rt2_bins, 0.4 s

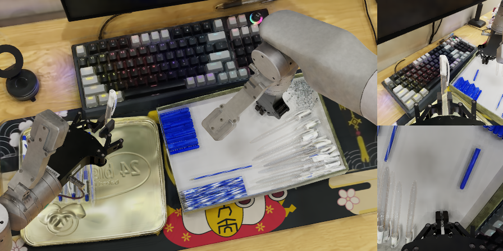R 498 -173 11, 2 2 -100, 81 58 3, 4. L 457 110 132, 68 -65 -34, -67 -74 6, 8. Camera 108 18 1075, 33 -4 -94, -13 -99 0

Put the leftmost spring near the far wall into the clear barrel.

0 122 127 127 128 128 128 249 128 128 128 128 128 128 255
